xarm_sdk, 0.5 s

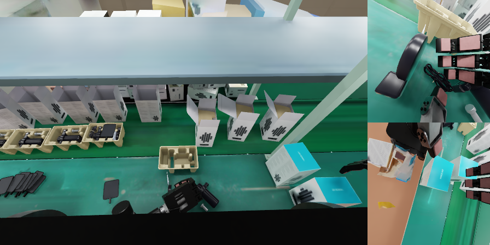R 234 -690 323, 26 85 -46, 77 -47 -44, 100, tips -34 87 164, 25 194 214, 20 220 190, 21 239 159. L 316 -27 28, -19 -63 -75, -96 28 1, 9, tips -20 -99 157, -24 -130 147, -35 -133 110, -36 -139 76. Base. Camera 114 -1 938, 61 -2 -79, -3 -100 1
right.set_servo_cartesian([234.4, -689.6, 322.8, -136.3, -50.7, 22.1])
right.set_gripper_position(727)
right.move_thumb(-34.3, 87.2, 163.8)
right.move_index(25.1, 194.1, 214.3)
right.move_middle(20.1, 220.0, 189.9)
right.move_ring(21.0, 238.8, 159.0)
left.set_servo_cartesian([316.1, -27.2, 28.4, 178.9, -41.0, -105.3])
left.set_gripper_position(61)
left.move_thumb(-20.4, -98.7, 156.7)
left.move_index(-23.8, -130.3, 147.3)
left.move_middle(-34.6, -133.2, 110.1)
left.move_ring(-35.7, -139.1, 75.6)
base.move(0.0, 0.0, 0.0)

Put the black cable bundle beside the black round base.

right.set_servo_cartesian([234.5, -689.6, 322.8, -136.4, -50.7, 22.2])
right.set_gripper_position(724)
right.move_thumb(-35.1, 86.8, 164.2)
right.move_index(24.8, 193.9, 214.2)
right.move_middle(20.0, 219.9, 189.9)
right.move_ring(20.7, 238.6, 158.8)
left.set_servo_cartesian([317.9, -28.1, 27.9, 179.3, -41.0, -105.5])
left.set_gripper_position(52)
left.move_thumb(-20.1, -98.8, 156.6)
left.move_index(-24.0, -130.8, 147.7)
left.move_middle(-34.7, -134.0, 110.7)
left.move_ring(-35.6, -138.9, 75.4)
